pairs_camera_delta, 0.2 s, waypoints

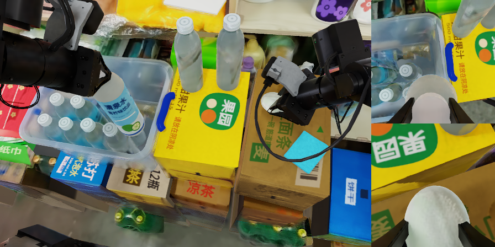R 207 -43 597, -37 12 92, 53 -79 31, 37. L -152 -87 448, 27 -9 96, 94 25 -24, 30. Camera 590, -10 -45 -89

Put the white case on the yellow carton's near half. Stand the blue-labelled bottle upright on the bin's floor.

R: position x=-3 y=+33 z=-7 rotation rx=-1.0 ry=+7.4 rz=+13.2 grip=-37 | L: position x=+3 y=+25 z=+32 rotation rx=-1.5 ry=-0.3 rz=+0.4 grip=-30
